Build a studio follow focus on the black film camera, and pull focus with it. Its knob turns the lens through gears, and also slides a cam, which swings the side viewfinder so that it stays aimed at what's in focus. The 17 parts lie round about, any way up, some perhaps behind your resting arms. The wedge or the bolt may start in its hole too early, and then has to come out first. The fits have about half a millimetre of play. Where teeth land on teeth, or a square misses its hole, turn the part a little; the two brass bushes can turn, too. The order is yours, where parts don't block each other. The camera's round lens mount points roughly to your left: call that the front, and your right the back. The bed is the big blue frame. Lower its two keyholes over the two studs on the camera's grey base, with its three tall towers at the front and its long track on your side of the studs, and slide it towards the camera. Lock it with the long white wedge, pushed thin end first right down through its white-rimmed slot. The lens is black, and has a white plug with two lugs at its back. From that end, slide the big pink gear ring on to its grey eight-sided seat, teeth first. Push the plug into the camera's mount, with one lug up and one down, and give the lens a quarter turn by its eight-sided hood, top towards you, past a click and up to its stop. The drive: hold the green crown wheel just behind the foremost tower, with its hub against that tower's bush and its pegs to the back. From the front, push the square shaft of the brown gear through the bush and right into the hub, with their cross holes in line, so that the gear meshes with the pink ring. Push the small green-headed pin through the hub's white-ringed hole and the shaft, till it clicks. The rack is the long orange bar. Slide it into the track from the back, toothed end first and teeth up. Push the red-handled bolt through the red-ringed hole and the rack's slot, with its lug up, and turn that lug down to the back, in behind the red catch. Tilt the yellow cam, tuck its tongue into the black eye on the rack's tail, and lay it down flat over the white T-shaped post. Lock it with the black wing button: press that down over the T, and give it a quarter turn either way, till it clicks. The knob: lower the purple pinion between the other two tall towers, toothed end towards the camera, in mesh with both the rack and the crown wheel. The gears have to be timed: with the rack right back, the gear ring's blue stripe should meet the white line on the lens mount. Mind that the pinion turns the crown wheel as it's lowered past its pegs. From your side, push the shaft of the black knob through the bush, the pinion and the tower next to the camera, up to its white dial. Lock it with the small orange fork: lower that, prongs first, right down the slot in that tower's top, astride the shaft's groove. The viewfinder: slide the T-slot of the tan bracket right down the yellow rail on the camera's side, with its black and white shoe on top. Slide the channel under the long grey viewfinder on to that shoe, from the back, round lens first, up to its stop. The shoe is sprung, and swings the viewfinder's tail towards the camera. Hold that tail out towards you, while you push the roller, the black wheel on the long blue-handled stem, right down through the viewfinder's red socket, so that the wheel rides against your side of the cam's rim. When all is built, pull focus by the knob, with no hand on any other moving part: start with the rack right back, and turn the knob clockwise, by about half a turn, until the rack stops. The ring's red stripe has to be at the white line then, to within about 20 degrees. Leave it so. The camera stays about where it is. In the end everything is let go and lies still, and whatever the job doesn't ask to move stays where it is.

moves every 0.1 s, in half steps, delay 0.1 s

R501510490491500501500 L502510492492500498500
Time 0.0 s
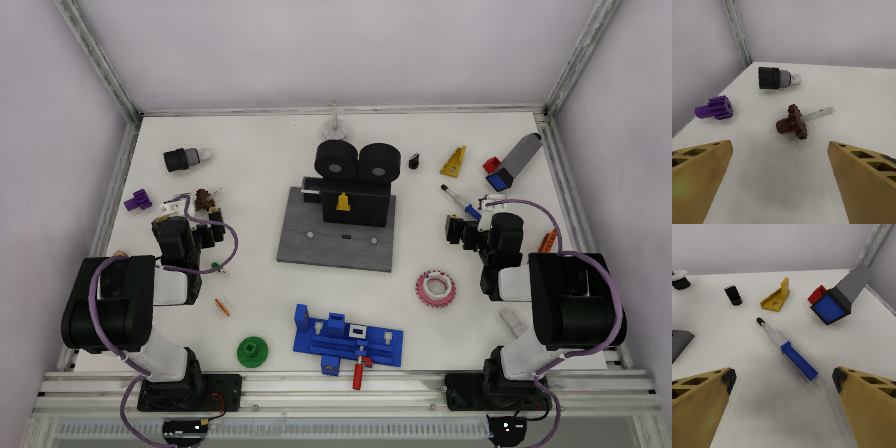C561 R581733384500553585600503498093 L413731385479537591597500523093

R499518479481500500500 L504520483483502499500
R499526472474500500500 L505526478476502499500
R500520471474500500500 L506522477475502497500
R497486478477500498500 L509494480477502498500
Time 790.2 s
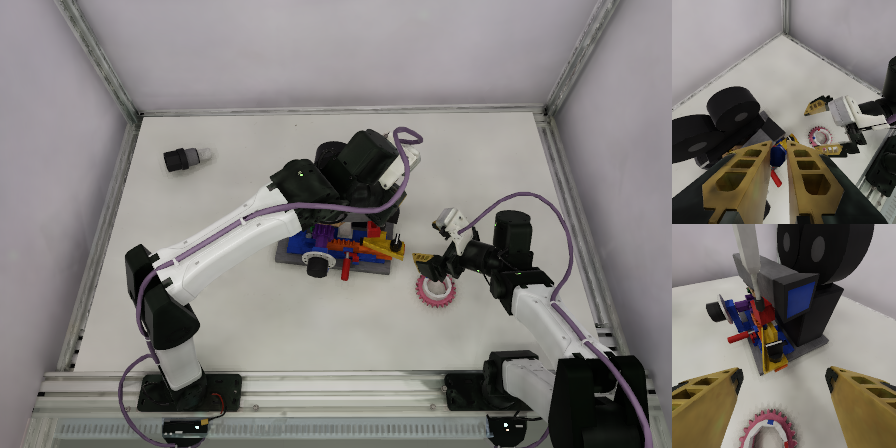C561 R544712359428546553557495582079 L524679364551568552571500430015

R466454484579468494500 L471484507502490499490
R466456481579470494500 L478486507502492499490
R467460479578470492500 L489490502
R467464479577470490500 L495494496
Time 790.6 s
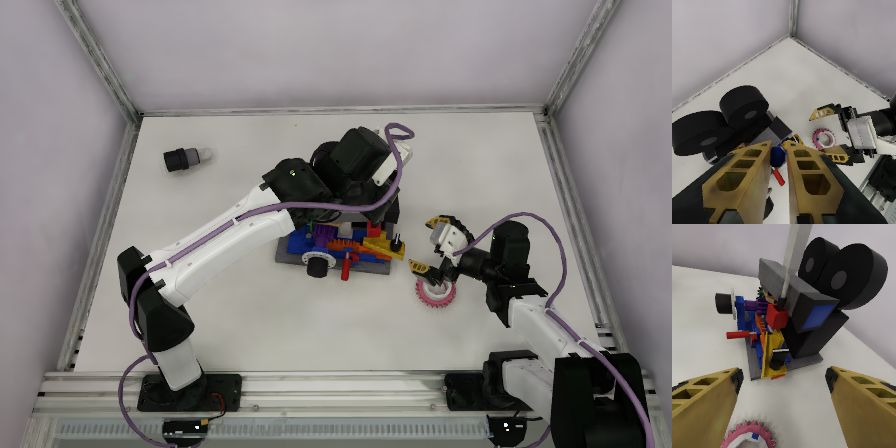C561 R541711357424535555546470583079 L521677365549567555575500433015

R469468477571470492500 L497498495
R472472475565472494500 L498498497
R475472476556476497500 L499500496
R478476476542482499500
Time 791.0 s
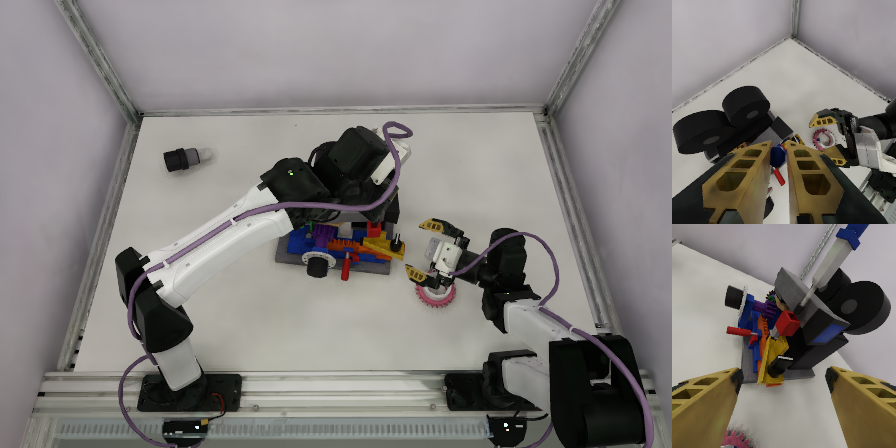C561 R538712356420527554535448578079 L520677365549567556575500434015

R481480479532484501500
R484486479523488502500
R486492478516488502500 L502496499
R486490478514490503500 L502496499
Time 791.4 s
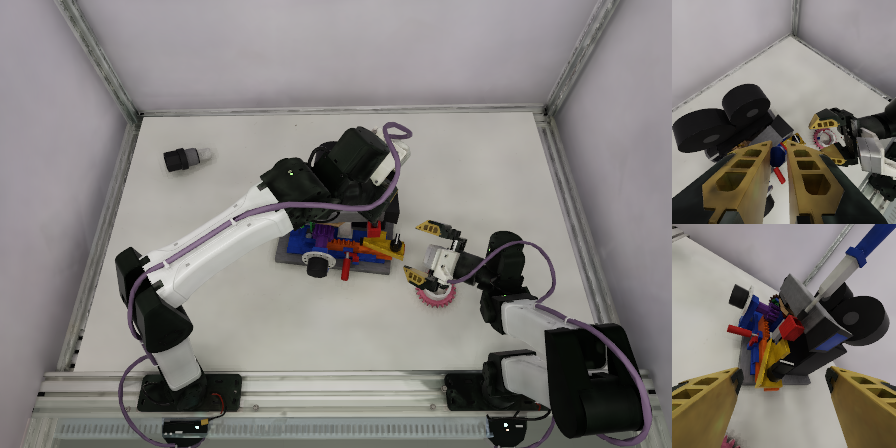C561 R537712355419524553531442575079 L520677365549568555575500434015

R487486480515490505500 L502496499
R488486482514492503500 L503496498
R488486482514492503500 L503496498
R488484482514492503500 L503496498
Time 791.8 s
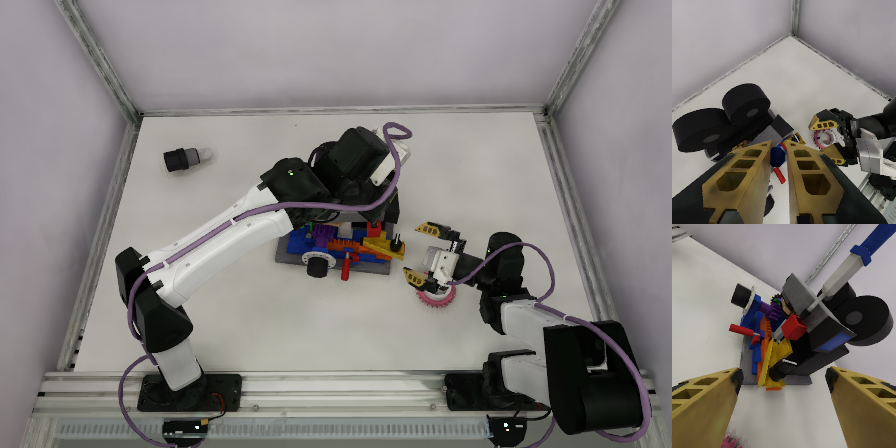C561 R537712355418525552530441575079 L520677365548568555575500434015

R488484482514492503500 L503496501
R491480487515494505500 L503496501
R494476494515496505500 L503496501
R496478498512498504500 L503496501
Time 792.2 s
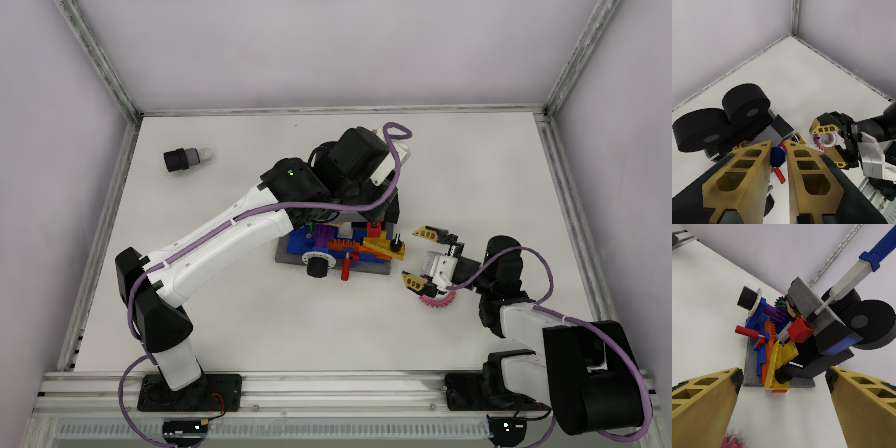C561 R536713352417523550528440575079 L520677365548568555575500434015

R497484499507498503500 L502496499
R500492500
hold
hold
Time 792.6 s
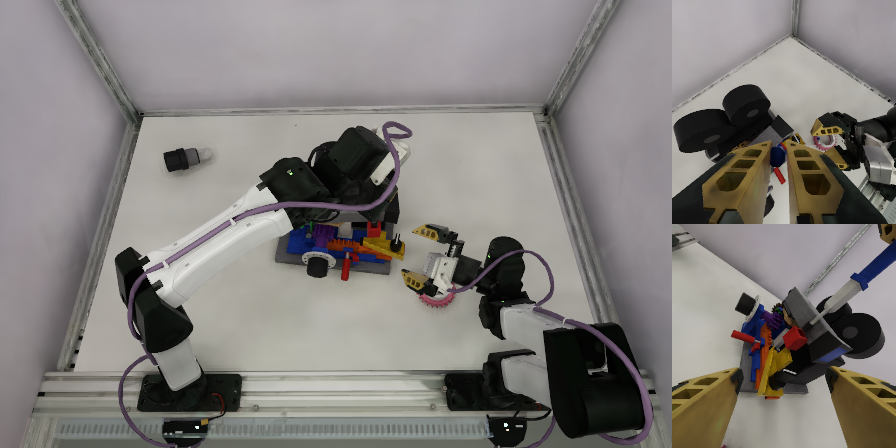C561 R535710352416519550528436572079 L520677365549568555575500434015

hold
hold
hold
hold
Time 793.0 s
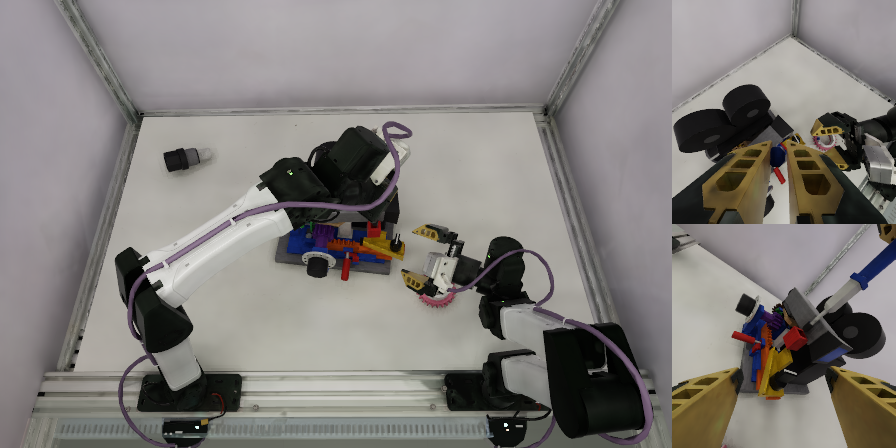C561 R535710352416519550528437572079 L520677365549568555575500434015

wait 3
L501500504
L500498507
L503502508
L504506509500498500490
L500518507
L497522507
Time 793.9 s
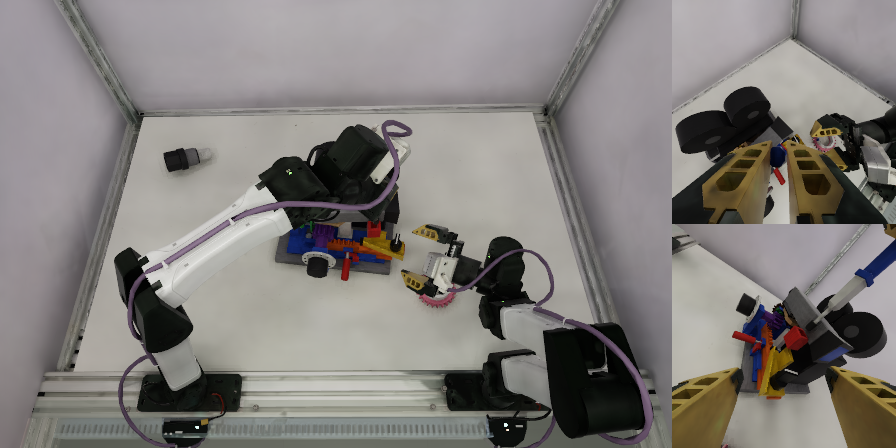C561 R535710352416520550528437573079 L520676365549567556575500434015

L499522506
L499522506
L500518507
L500518507
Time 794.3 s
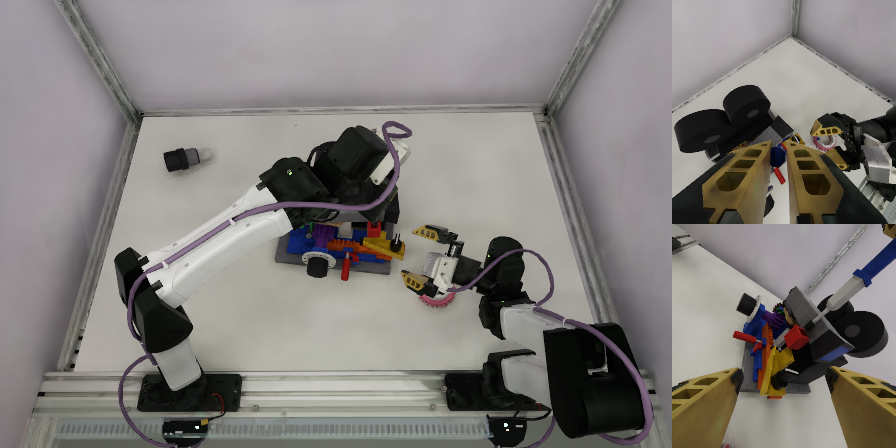C561 R535710352416520550528438573079 L520676365549567555575500434015

L500518507
L500514507
L500506507
L502500506
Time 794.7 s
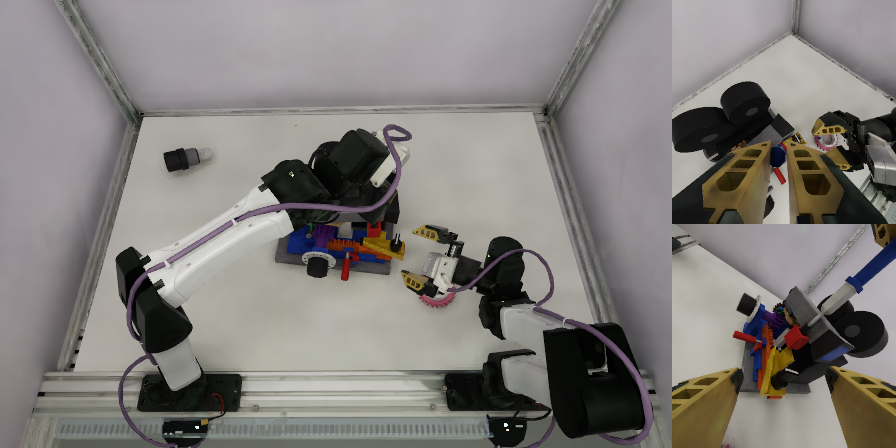C561 R535710352416520550528438573079 L520679365548568555575500434015

hold
hold
hold
hold
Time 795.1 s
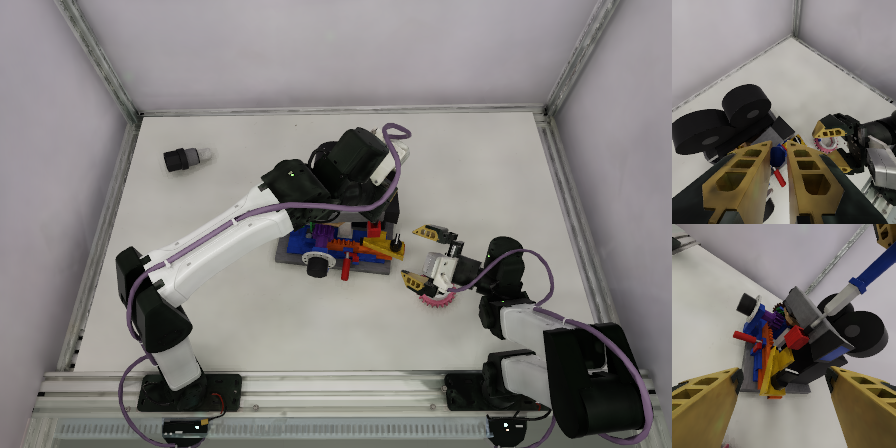C561 R535710352416520550528438573079 L520678366549567556575500434015

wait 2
L497504499
L496504498
L496502498
L496498498
L499494498
L499494498
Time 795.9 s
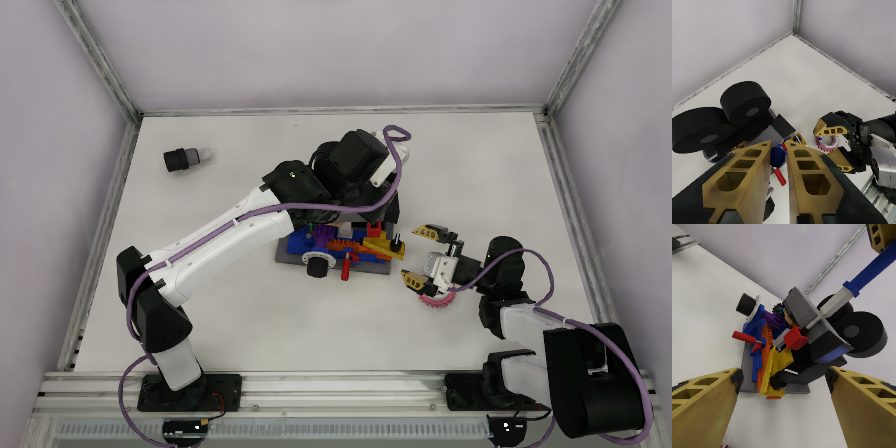C561 R535710352416520550528437573079 L519680366548568555575500434015

L500494500
L500496500
L500498500
L500500500
L501504502
L501506502
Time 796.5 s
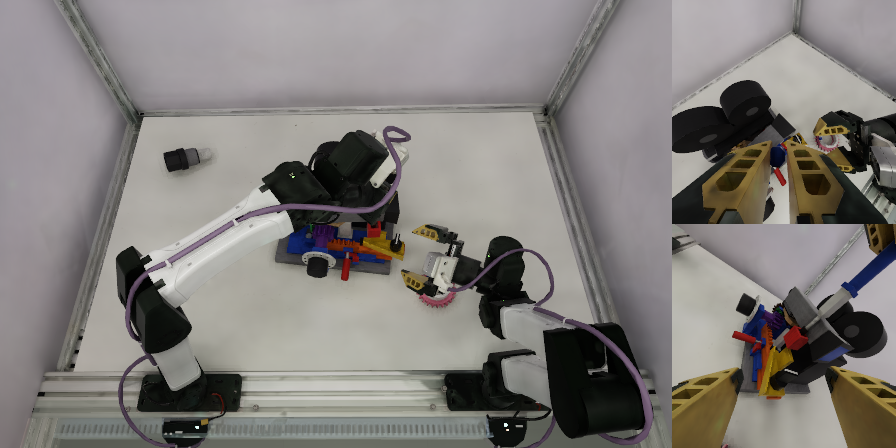C561 R535710352416520550528437573079 L519680366548568556575500434015

L501508502
L500508500
L498506501
L497504499
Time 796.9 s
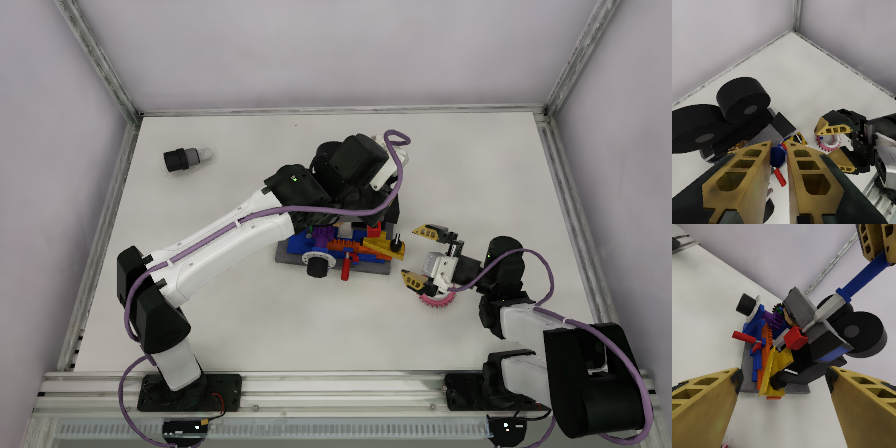C561 R535710352416520550528437573079 L519682366548568555575500434015

hold
hold
hold
hold
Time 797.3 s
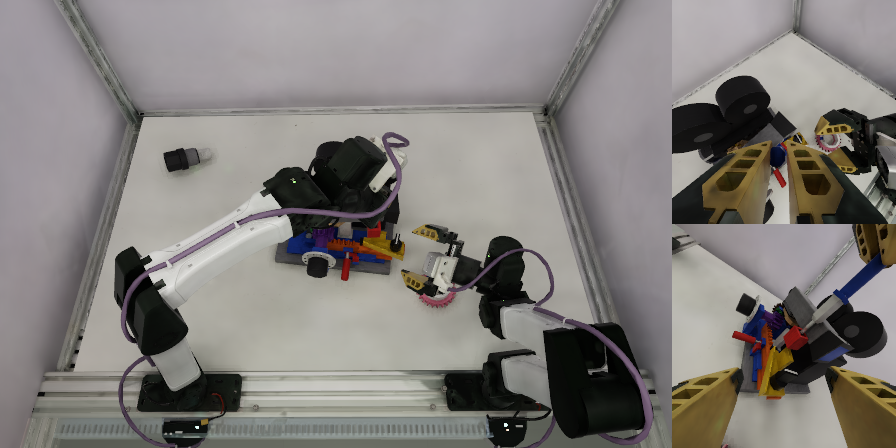C561 R535710352416520550528437573079 L519683366548567556575500434015

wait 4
L506502498500504500490
L512504497500510500490
L510510489500516500490
L507516481498524501490
L501518473499530503490
L502512470500532500490
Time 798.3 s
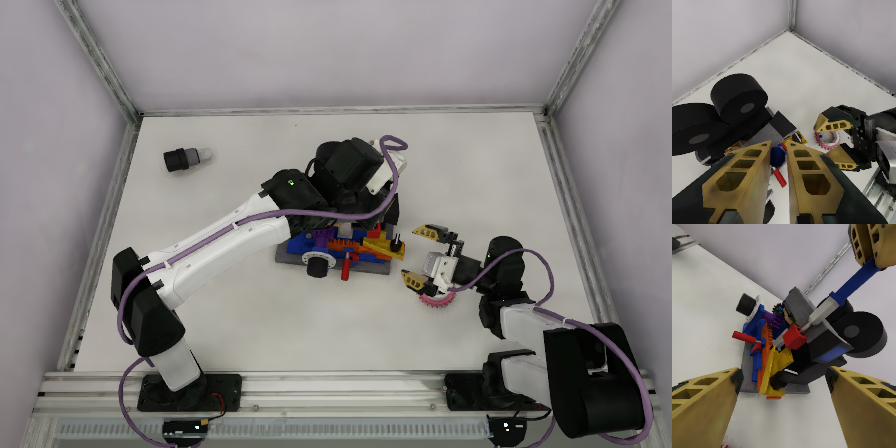C561 R535710352416520550528437573079 L519684365551568553572500431015

L505510471498528501490
L506512472497526502490
L507516474498524504490
L502518470495524503490
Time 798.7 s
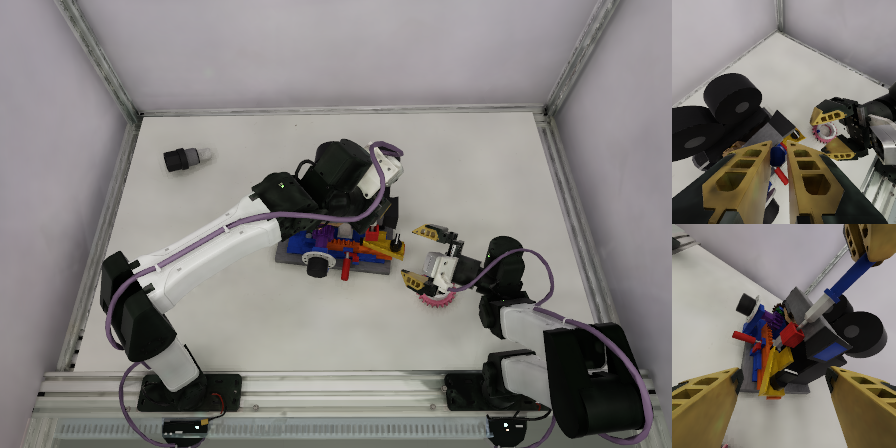C561 R535710352416520550528437573079 L518685363556567549566500425015

L503516472495520503490
L501516476495516503490
L499518479495514503490
L500516481495512503490
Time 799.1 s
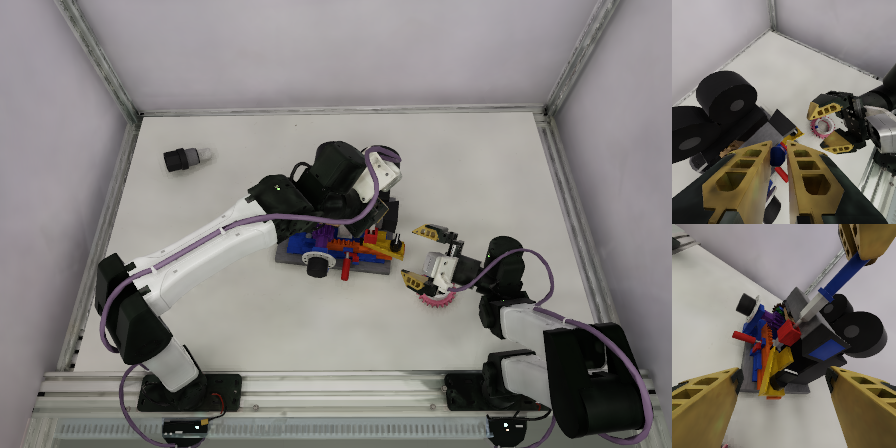C561 R535710352416520550528437573079 L518686362558567546562500421015

L501514483495510503490
L502514484495510503490
L502514484495508503490
L503514486495508503490
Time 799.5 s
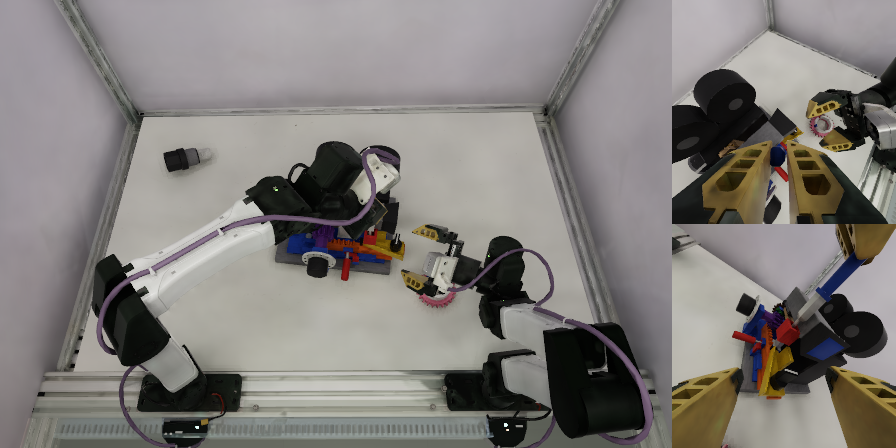C561 R535710352416520550528437573079 L517686361559567545561500420015

L503512486496508505490
L503512486495508503490
L501512487495506503490
L501512490495504503490
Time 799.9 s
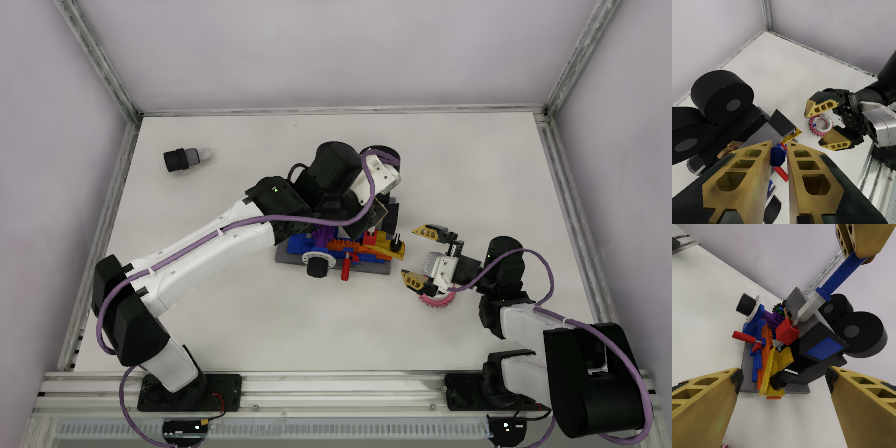C561 R535710352416520550528437573079 L518686361560567544559500419015

L499512491495502503490
L499512491495502503490
L500510493495502503490
L499508496
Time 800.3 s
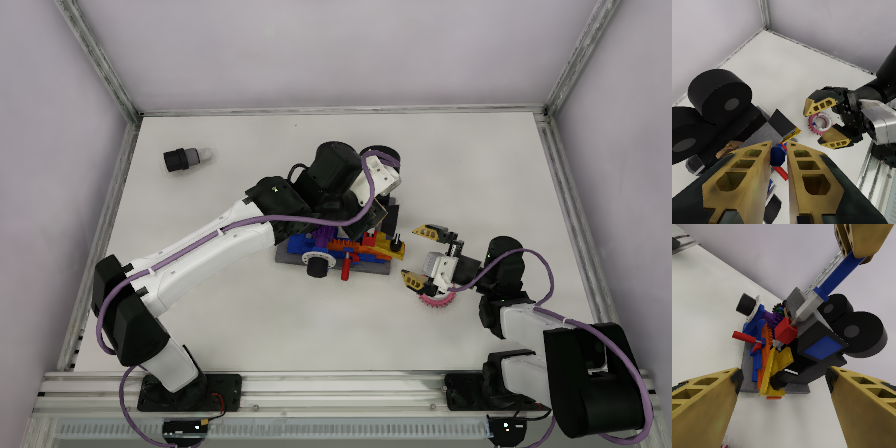C561 R535710352416520550528437573079 L517686360560567543558500418015

L501506497
L500504500
hold
hold
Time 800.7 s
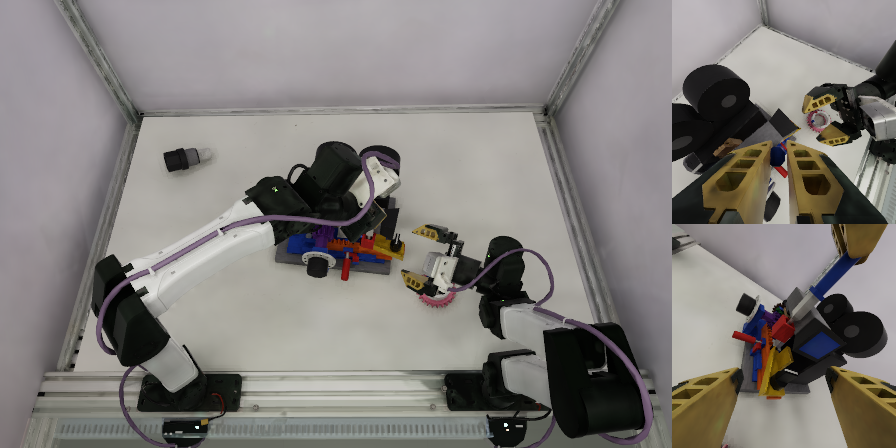C561 R535710352416520550528437573079 L517687360560569541557500418015

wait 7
L506502501502502499490
L510504501502506499490
L508512502502506499490
L508518505501508497490
L508526505501506497490
